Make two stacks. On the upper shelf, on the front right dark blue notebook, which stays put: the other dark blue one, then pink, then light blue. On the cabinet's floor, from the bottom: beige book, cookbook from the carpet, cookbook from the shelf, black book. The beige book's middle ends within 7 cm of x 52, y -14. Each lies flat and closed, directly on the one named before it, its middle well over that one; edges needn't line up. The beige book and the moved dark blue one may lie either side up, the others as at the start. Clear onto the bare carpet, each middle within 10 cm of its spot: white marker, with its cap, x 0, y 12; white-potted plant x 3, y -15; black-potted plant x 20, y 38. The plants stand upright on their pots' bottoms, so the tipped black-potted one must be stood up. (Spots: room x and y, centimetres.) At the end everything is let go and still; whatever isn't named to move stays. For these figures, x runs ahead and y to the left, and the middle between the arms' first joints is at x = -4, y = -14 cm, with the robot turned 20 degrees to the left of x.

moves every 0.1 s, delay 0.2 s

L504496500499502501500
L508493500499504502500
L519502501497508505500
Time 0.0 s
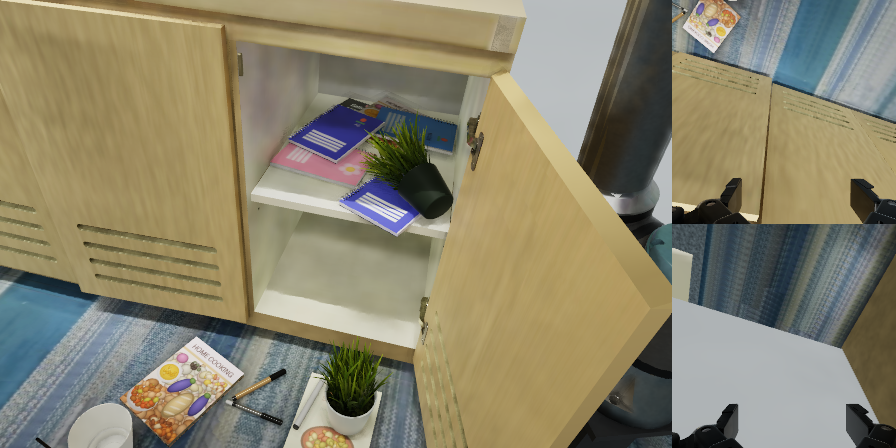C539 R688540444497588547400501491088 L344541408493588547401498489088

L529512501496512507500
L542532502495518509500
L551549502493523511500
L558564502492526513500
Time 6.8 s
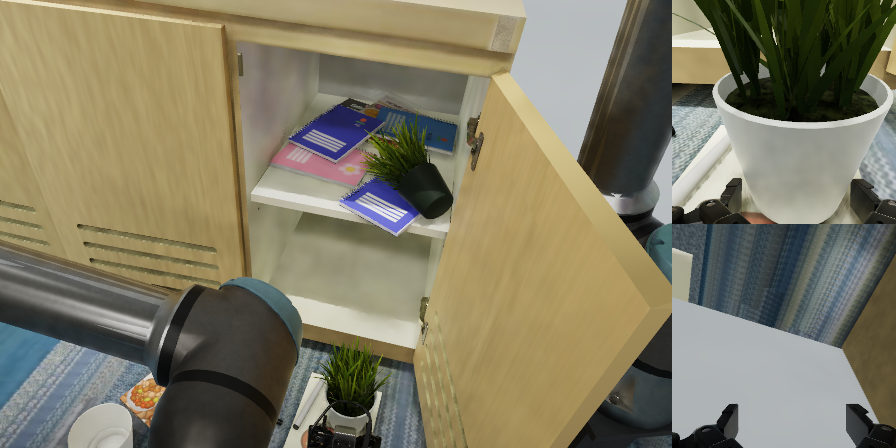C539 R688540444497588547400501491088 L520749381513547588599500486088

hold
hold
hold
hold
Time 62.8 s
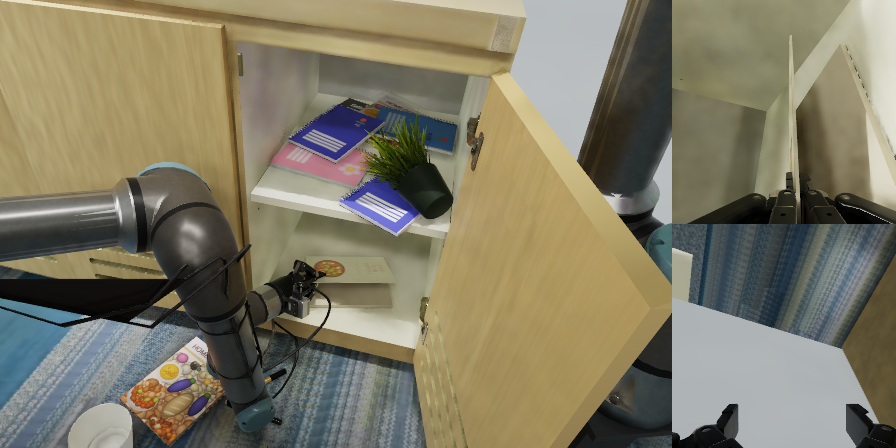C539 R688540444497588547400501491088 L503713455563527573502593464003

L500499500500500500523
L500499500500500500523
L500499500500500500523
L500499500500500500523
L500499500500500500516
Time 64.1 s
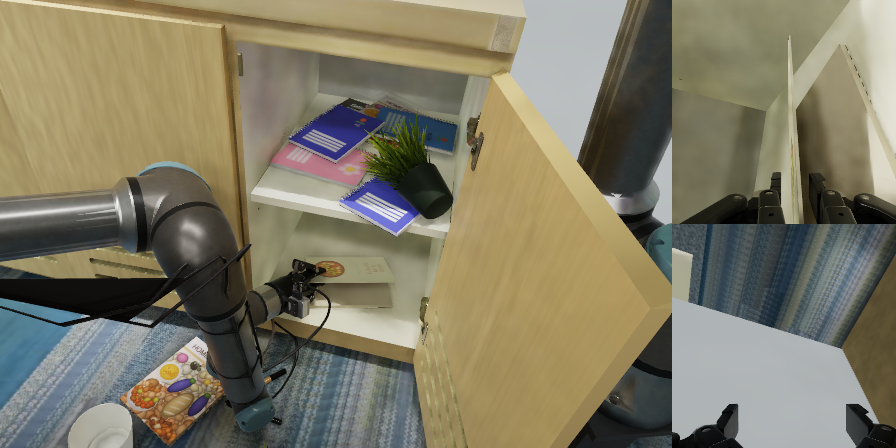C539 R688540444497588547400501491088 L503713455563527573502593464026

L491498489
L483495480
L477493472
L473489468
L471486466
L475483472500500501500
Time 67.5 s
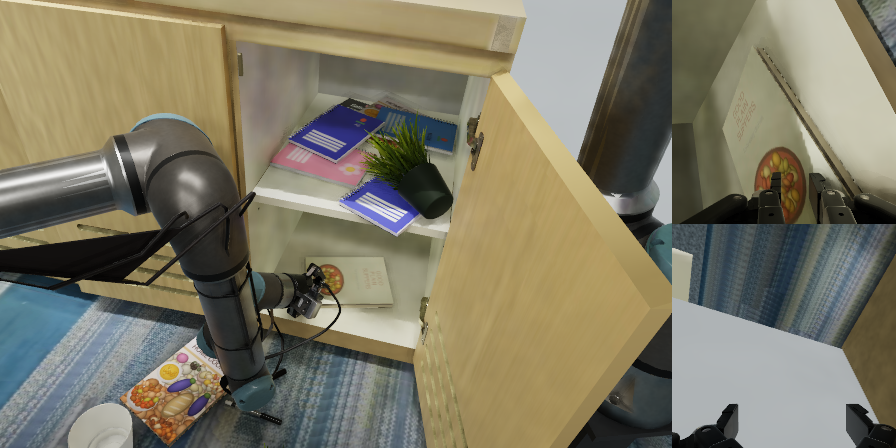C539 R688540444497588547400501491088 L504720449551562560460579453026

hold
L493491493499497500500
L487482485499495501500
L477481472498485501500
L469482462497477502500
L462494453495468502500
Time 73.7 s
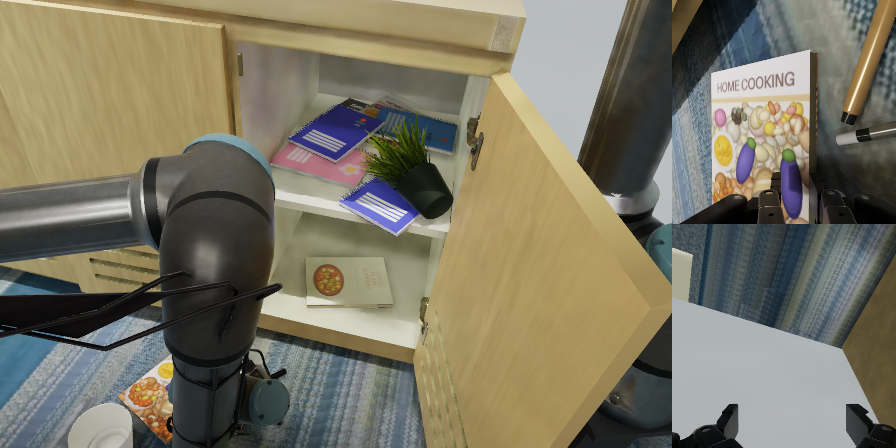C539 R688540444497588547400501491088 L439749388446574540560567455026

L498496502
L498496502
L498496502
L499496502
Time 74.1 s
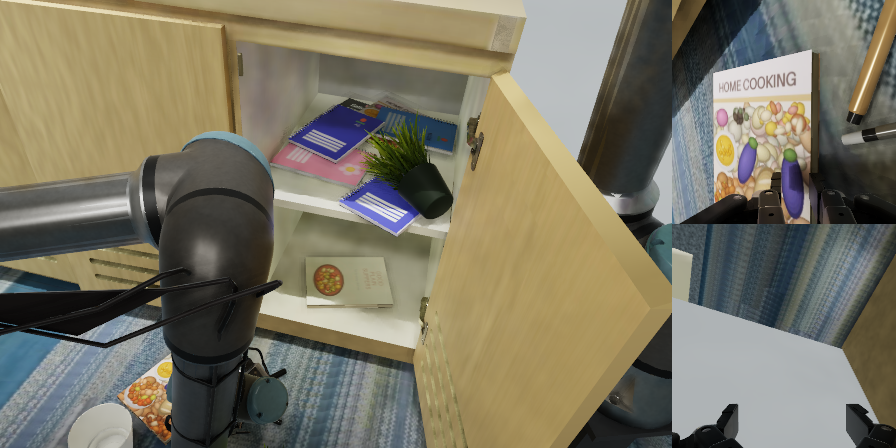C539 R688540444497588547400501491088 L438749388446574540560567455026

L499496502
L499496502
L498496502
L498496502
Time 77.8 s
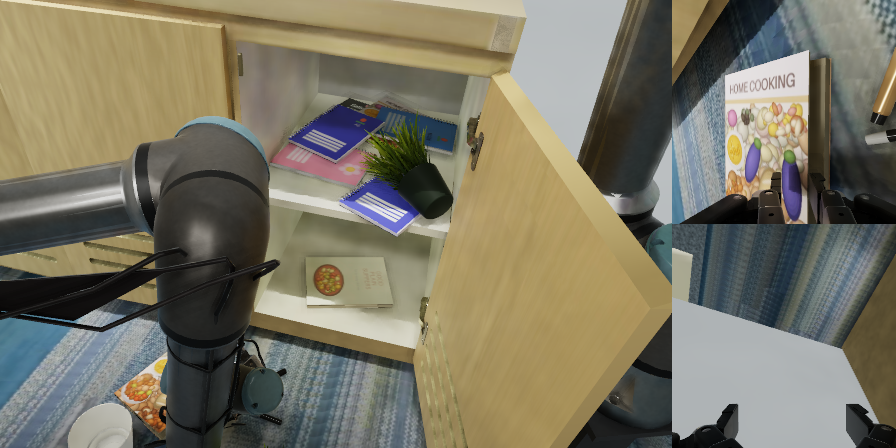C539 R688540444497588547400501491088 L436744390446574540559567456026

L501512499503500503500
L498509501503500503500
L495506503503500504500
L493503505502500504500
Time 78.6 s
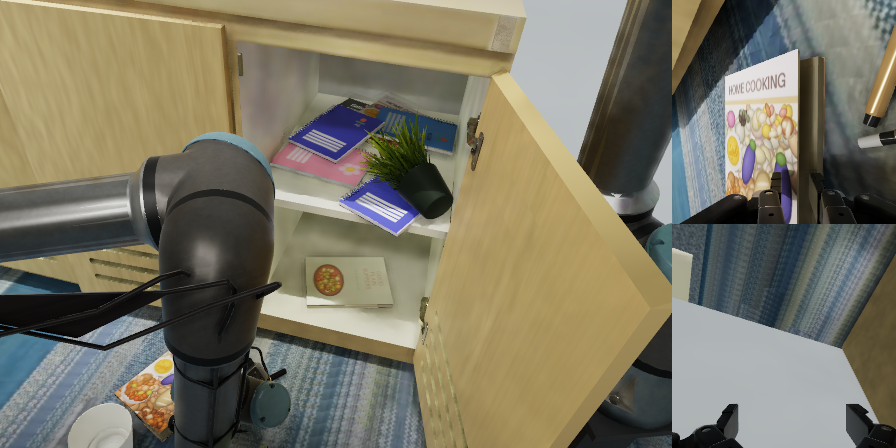C539 R688540444497588547400501491088 L436747390442569544555572458026

L495490503504500505500
L496481502506500508500
L496472502509501511500
L495464504512501514500
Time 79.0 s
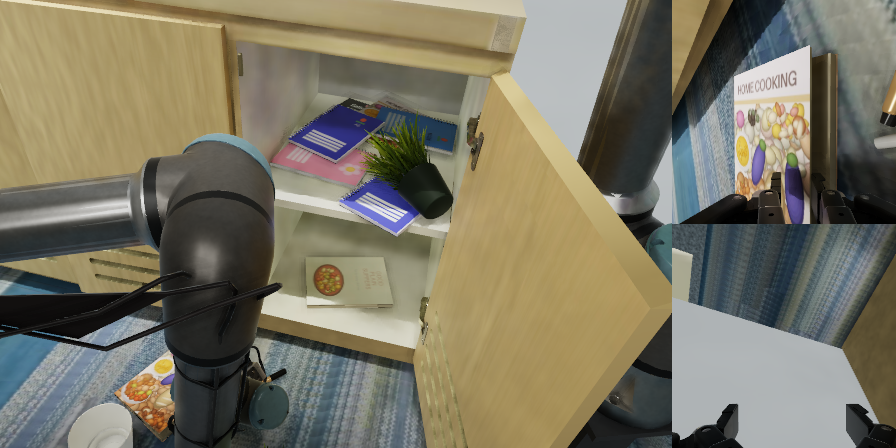C539 R688540444497588547400501491088 L434745392440565546552576460026

L493459506514501517500
L493464506513501516500
L494470506512501514500
L494487507508501510500
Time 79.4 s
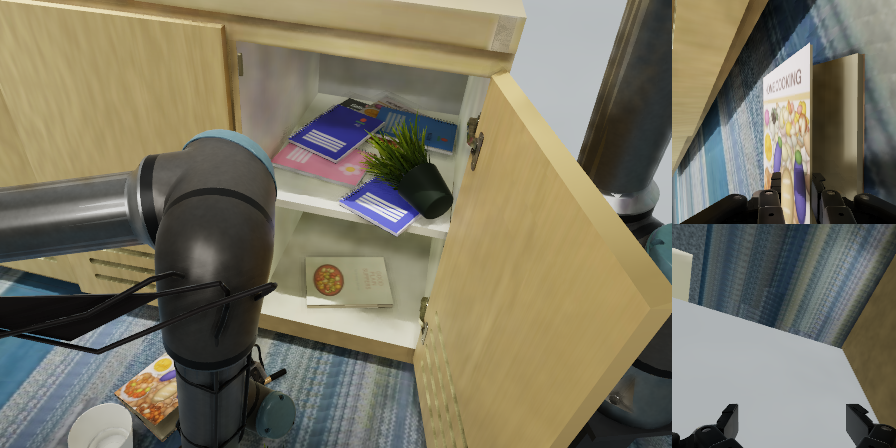C539 R688540444497588547400501491088 L433738392434555551543584467026

L493502507505501506500
L491511509503501503500
L487517510
L489514508
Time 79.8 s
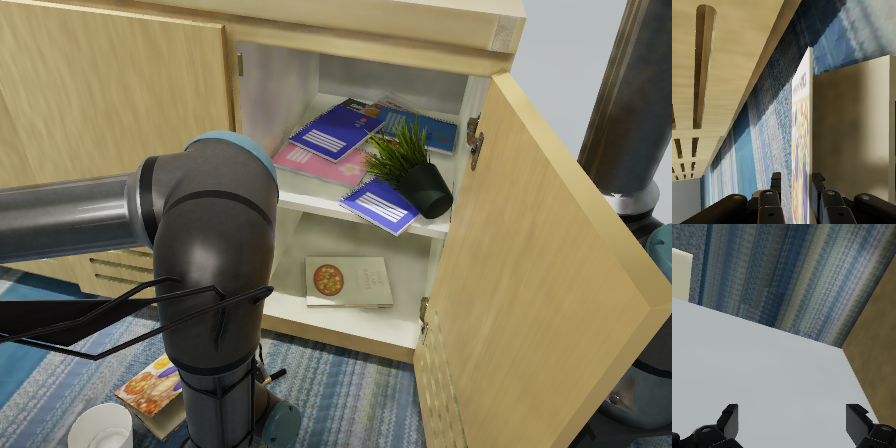C539 R688540444497588547400501491088 L431733394429544555535590473026

L492511506
L495507503
L497504502
L498503501
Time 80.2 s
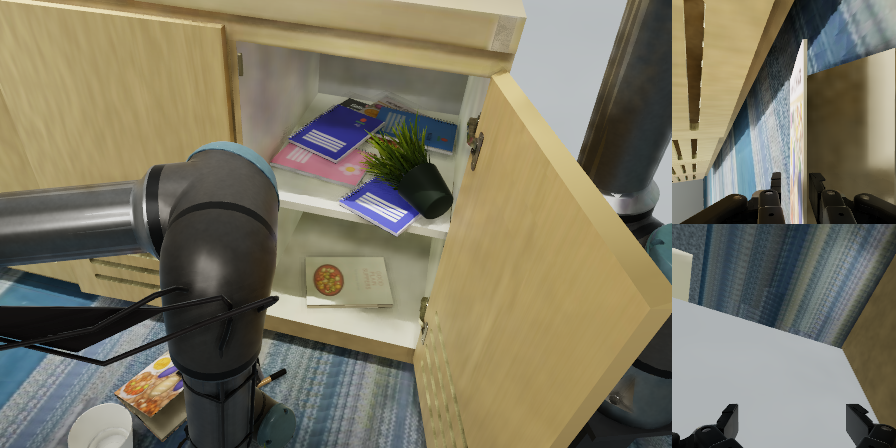C539 R688540444497588547400501491088 L429736396429543556534590474026

L499502500
hold
hold
hold
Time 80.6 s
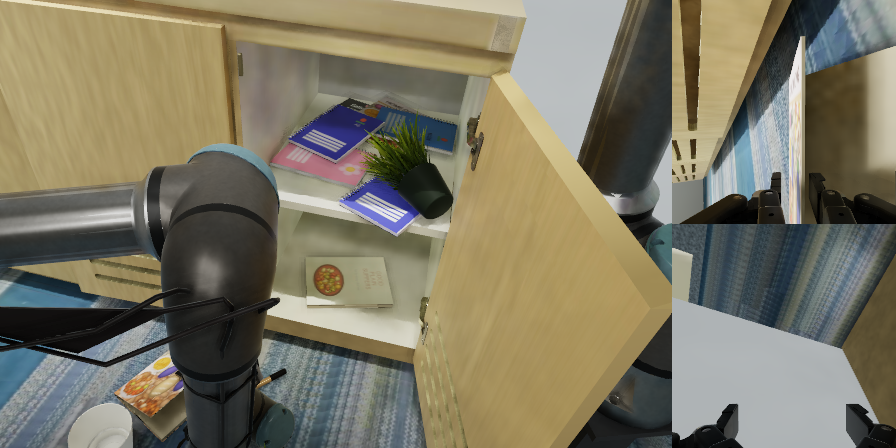C539 R688540444497588547400501491088 L428737396429543556534590474026

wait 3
L500499500500500500475
L500500500500500500475
L500500500500500500475
hold
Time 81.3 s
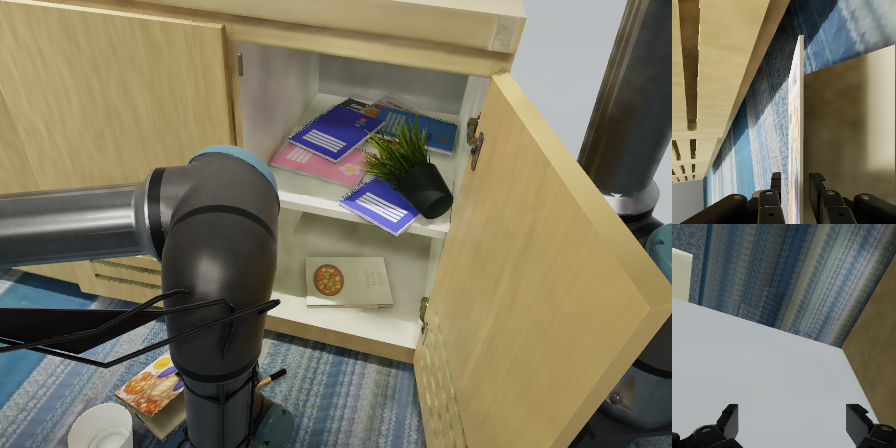C539 R688540444497588547400501491088 L428737396429543556534590474026

L500500500500500500484
hold
hold
hold
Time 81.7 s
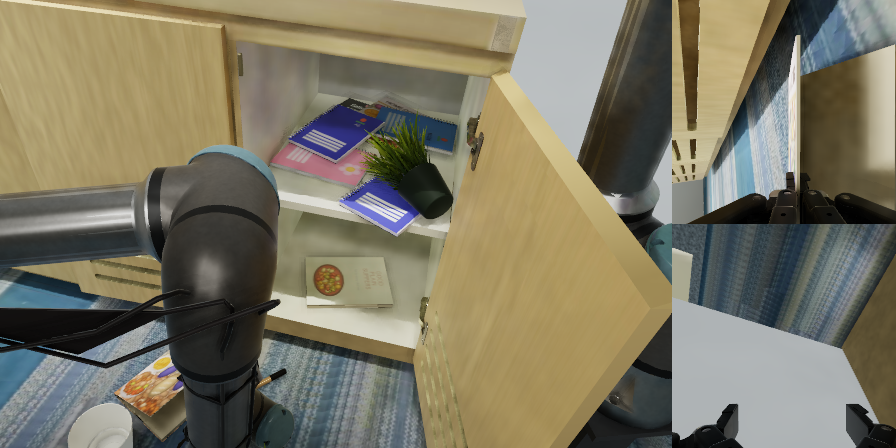C539 R688540444497588547400501491088 L428737396429543556534590474003

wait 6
L501492500
L502484499
L505469497
L507455495501500501497
L514440489
L520428484502500502497
L530424476502500503497
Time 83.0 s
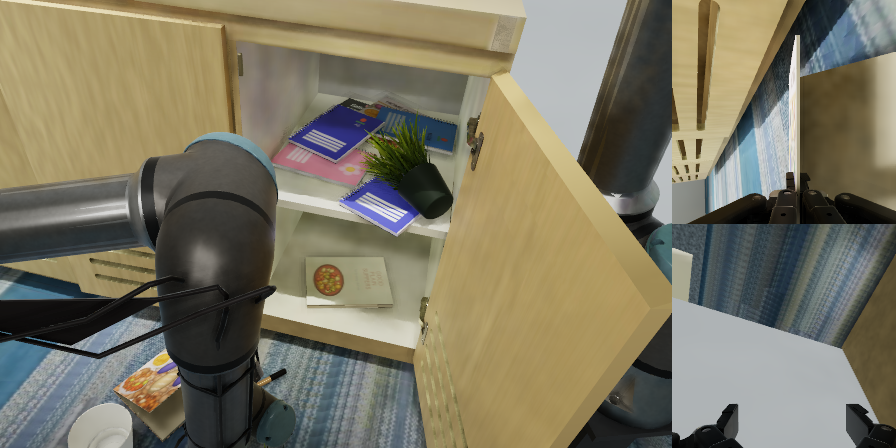C539 R688540444497588547400501491088 L429730395429542556534591474003

L539423470502500503497
L548428463502500503497
L554433458503500504497
L559440455503499504497
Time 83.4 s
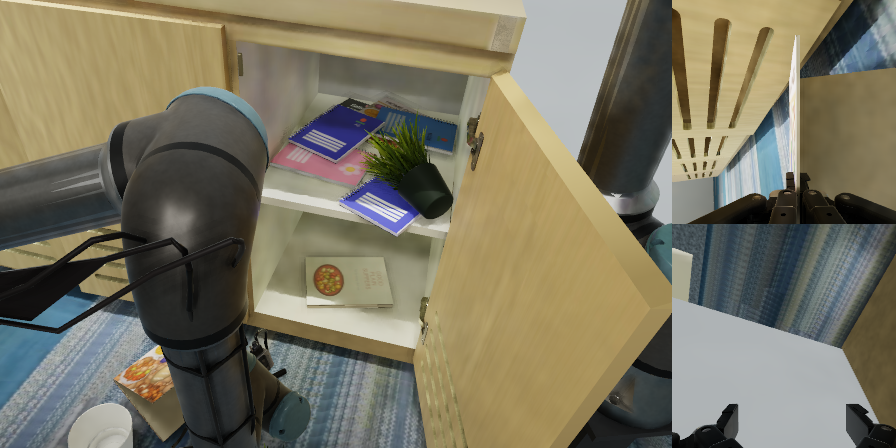C539 R688540444497588547400501491088 L436714390428540557532592475003

L562446453503500503497
L562450457503502503497
L561454462503504503497
L562450474503511502497
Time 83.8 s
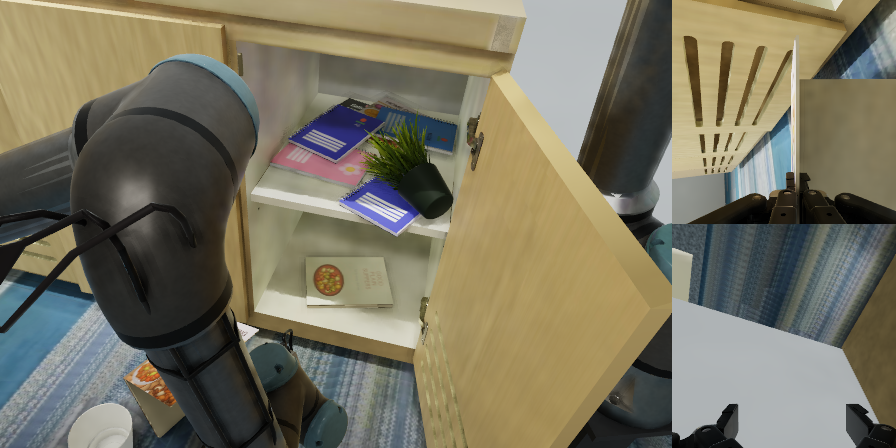C539 R688540444497588547400501491088 L451698379427536558529593478003

L564446485504518502497
L566440500504525501497
L568436511505531501497
L572439524505534501497
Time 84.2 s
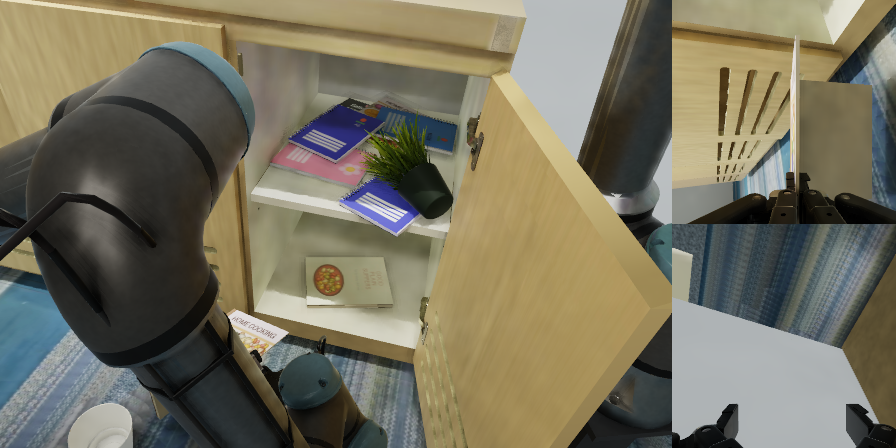C539 R688540444497588547400501491088 L466686373433533566525594478003

L574443532505536502497
L577453541504536502497
L579461546503535502497
L581471551501532501497
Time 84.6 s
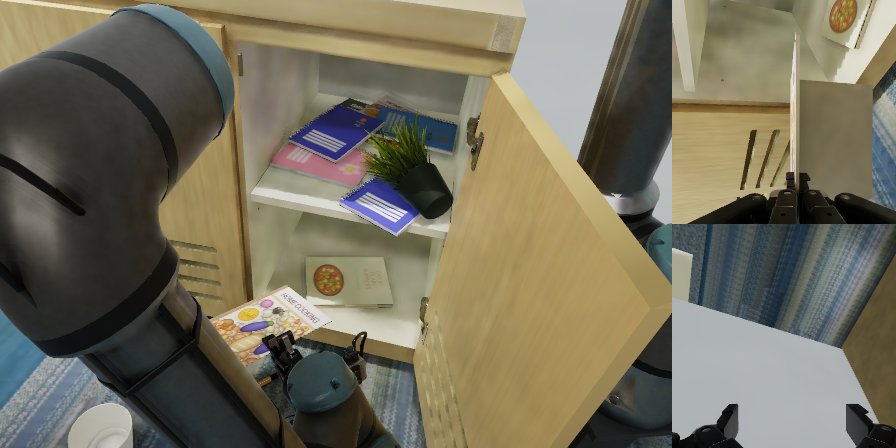C539 R688540444497588547400501491088 L481674378451530582518595475003

L581478555500530501497
L578485557499526501497
L574489559499523501497
L563493558499519501497
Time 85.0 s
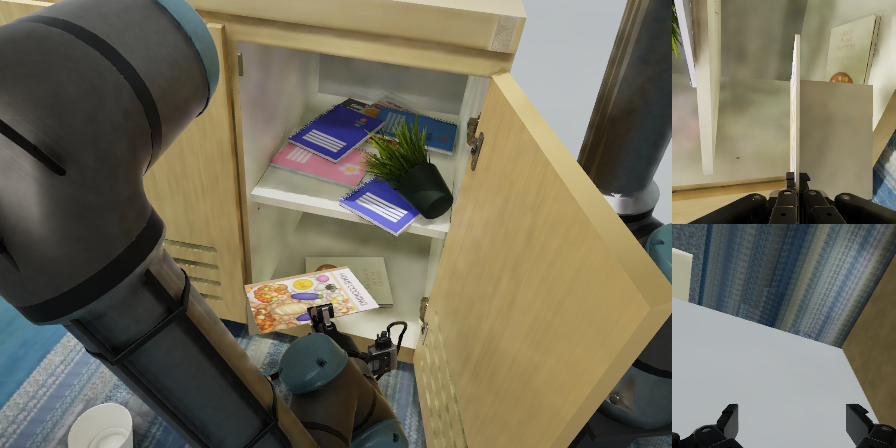C539 R688540444497588547400501491088 L501667390475530592509596472003

L552497557499515501497
L538498551500510501497
L526500546500507500497
L515500533500504500497
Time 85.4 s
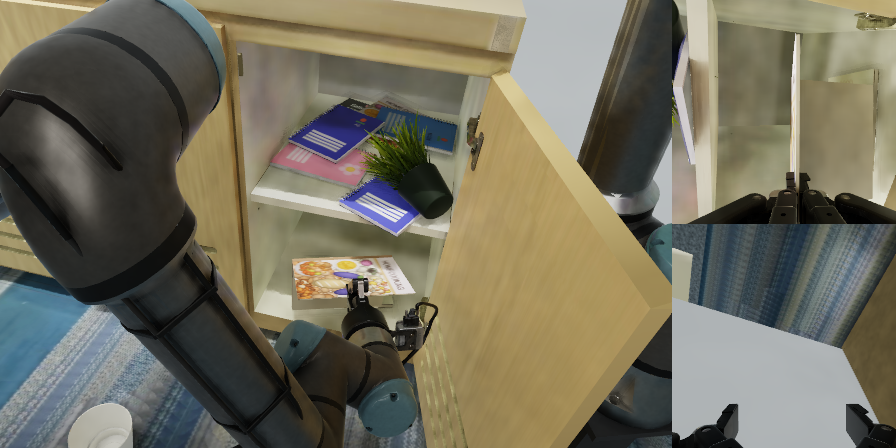C539 R688540444497588547400501491088 L518666405492531595503595469003

L508501522
L504500512
L502500507
L501500503
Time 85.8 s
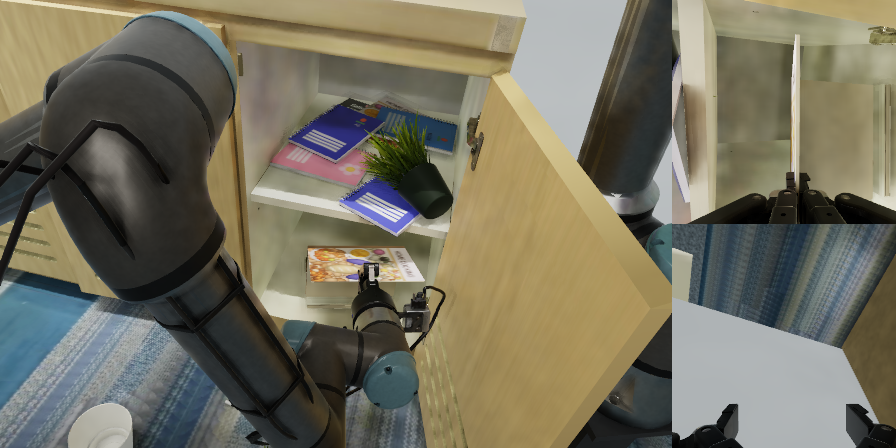C539 R688540444497588547400501491088 L522666412495532595502595468003

L500500502
hold
hold
hold
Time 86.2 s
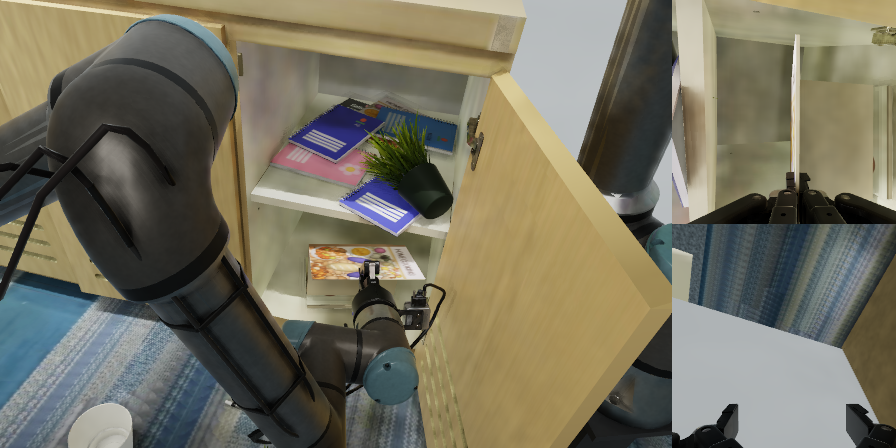C539 R688540444497588547400501491088 L522666413495532595502595468003

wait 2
L500505501
L500511502
L499514507
L499516512
L499514517
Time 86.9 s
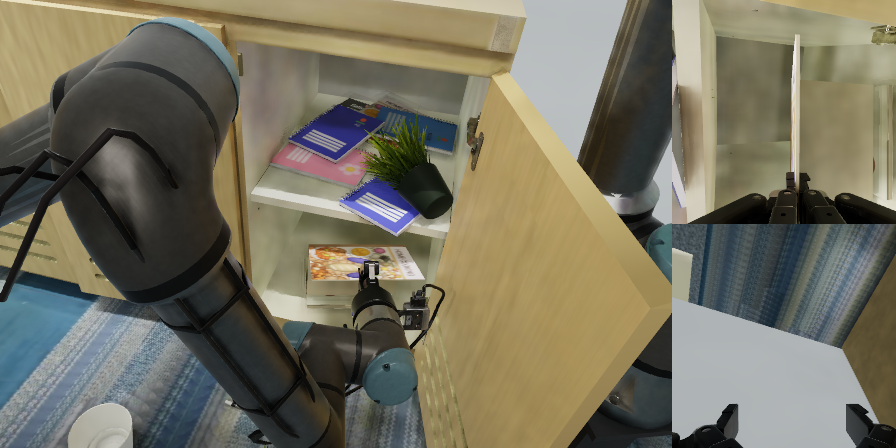C539 R688540444497588547400501491088 L522667413495531595502595469003

L498512521
L498510529
L497509536
L497513548
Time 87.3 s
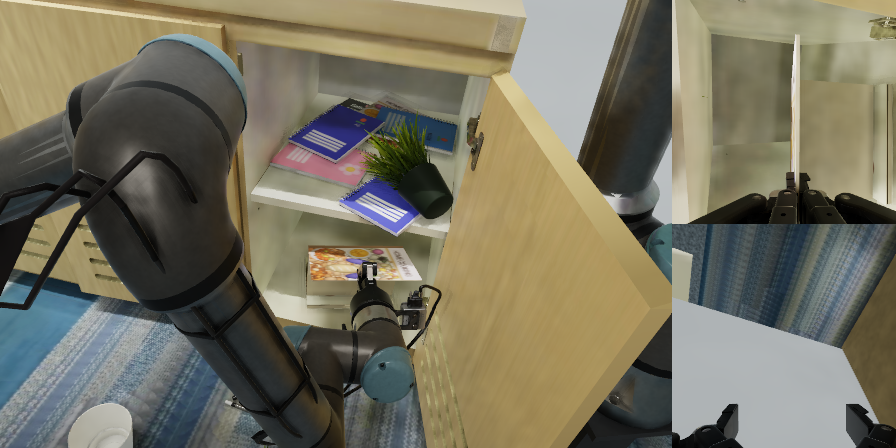C539 R688540444497588547400501491088 L522671418495531595502595469003

L496518558
L495527564
L495535568
L494545566
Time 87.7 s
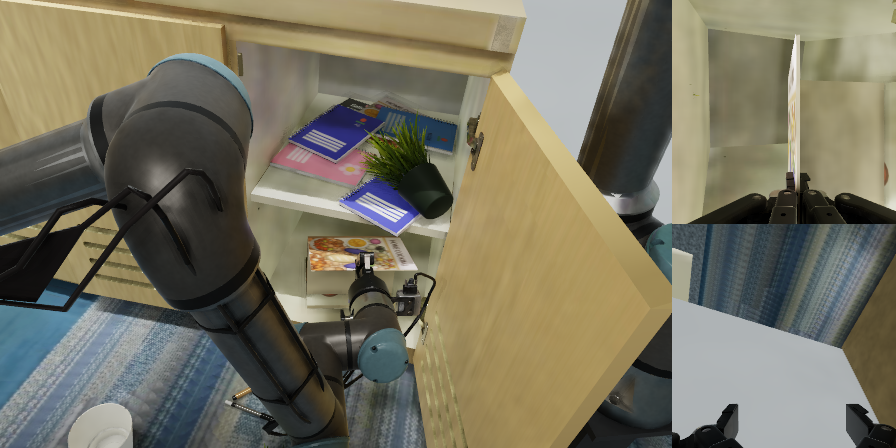C539 R688540444497588547400501491088 L521673428495531595502595469003

L494553564
L495562556
L496568549
L496566540
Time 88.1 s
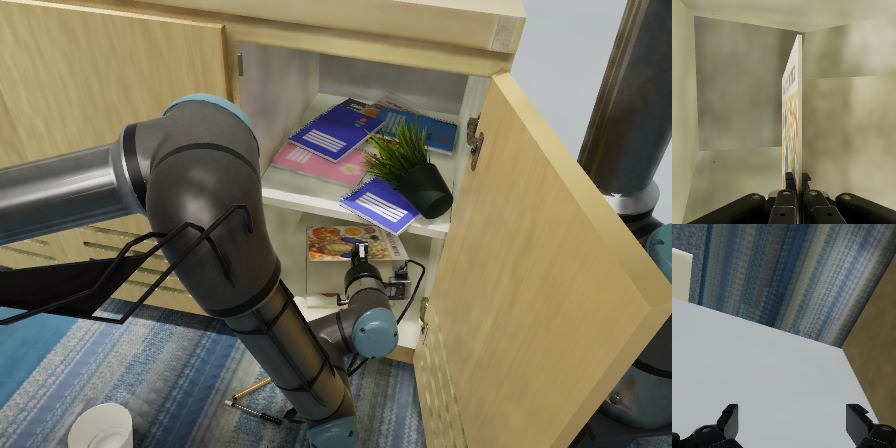C539 R688540444497588547400501491088 L520683444495531595502595469004

L497565531
L498557522
L498550515
L499539509
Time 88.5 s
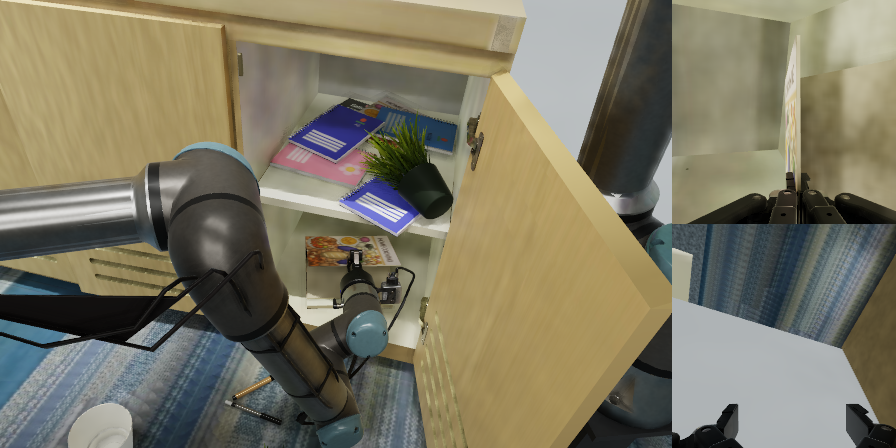C539 R688540444497588547400501491088 L519700455495531595502595469003

L499530506
L500520503
L500512502
L500507501
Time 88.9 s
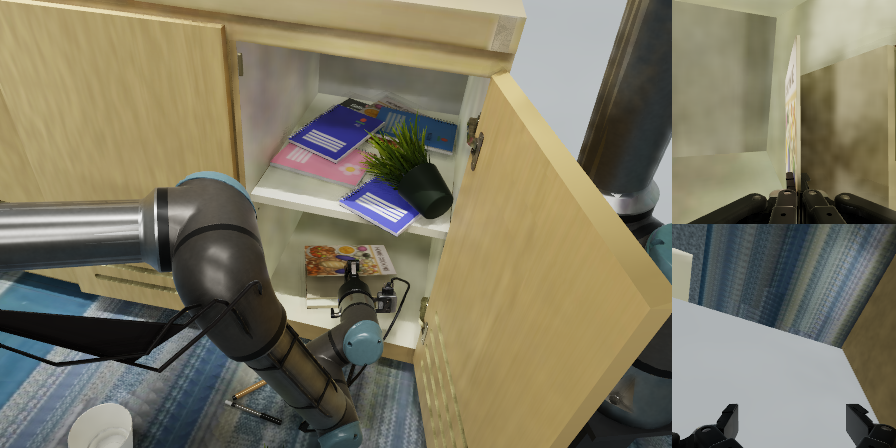C539 R688540444497588547400501491088 L519708457495531595502595469003

L500504500
L500502500
hold
hold
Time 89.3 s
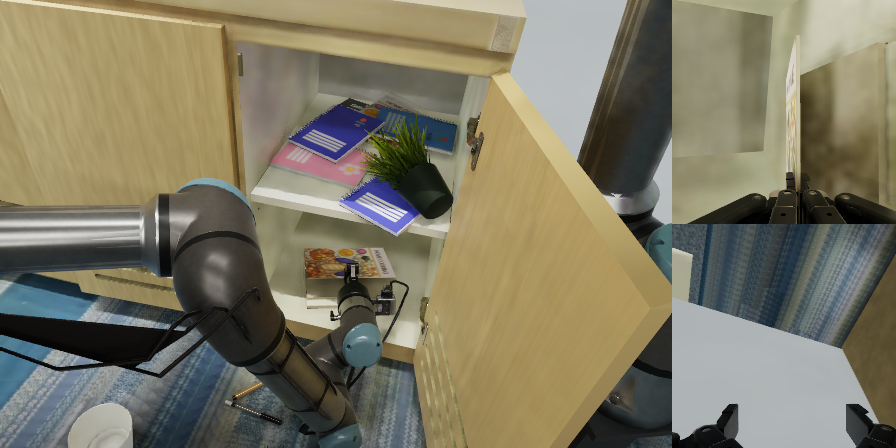C539 R688540444497588547400501491088 L519711457495531595502595469003

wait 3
L500500500501500500523
L500500500501500500523
L500500500501500500523
L500500500500500500523
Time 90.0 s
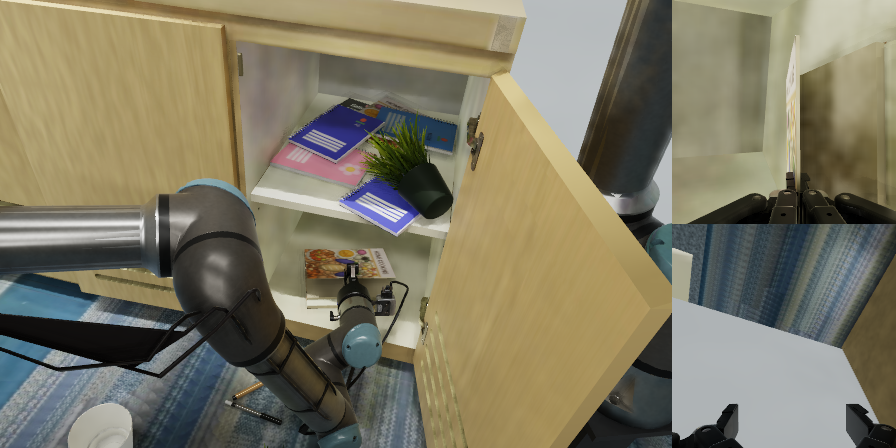C539 R688540444497588547400501491088 L519711457495531595502595469003

L500500499500500500516
hold
hold
hold
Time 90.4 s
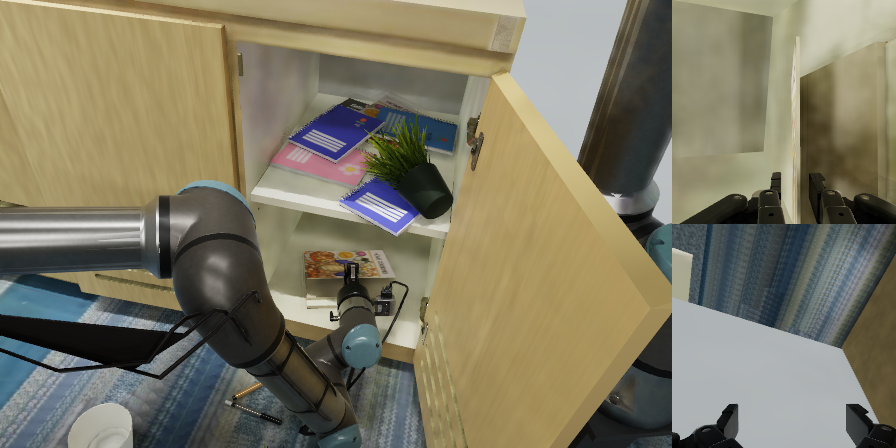C539 R688540444497588547400501491088 L519711457495531595502595469026

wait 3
L501498501
L502497493
L502496484
L502493473
L502489464
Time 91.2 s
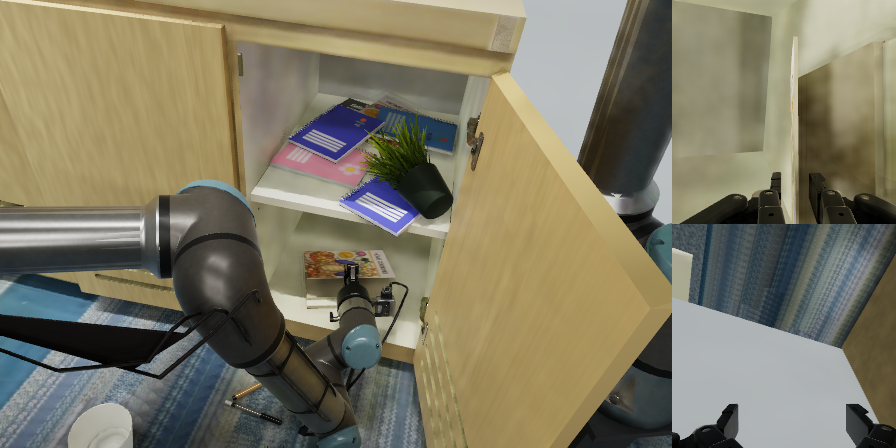C539 R688540444497588547400501491088 L519711456495531595502595469026

L502485465
L501482469499500500500
L500477482497500500500
L499473494495500500500
